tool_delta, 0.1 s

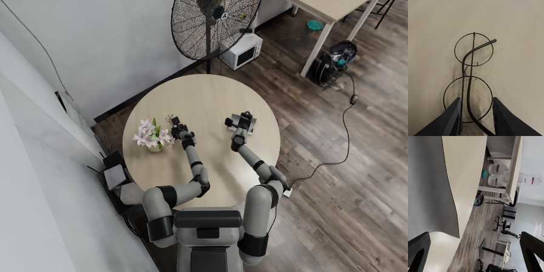R 229 1081 720, 31 40 86, 14 -92 37, 89. L -210 1162 719, -43 47 77, 87 0 49, 31. Camera 1201, -2 87 49, 100 2 0

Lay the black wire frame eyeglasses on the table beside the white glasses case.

R494494487505504502457 L498520487499492498496
